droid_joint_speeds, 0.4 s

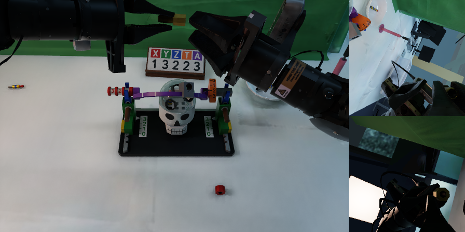R joints 21 98 -56 -43 -61 107, 393 -10 304, 52 83 18, 33 0 -94, 34. L joints -12 94 -75 -83 48 -15, 408 48 312, 47 -84 -27, 42 -5 90, 11. Camera 17 30 537, 67 -1 -75, 1 -100 3

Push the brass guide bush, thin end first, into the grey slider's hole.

[0.05, 0.06, -0.11, 0.03, 0.07, 0.01, 0.65, 0.00, 0.00, 0.00, 0.00, 0.00, 0.00, 1.00]
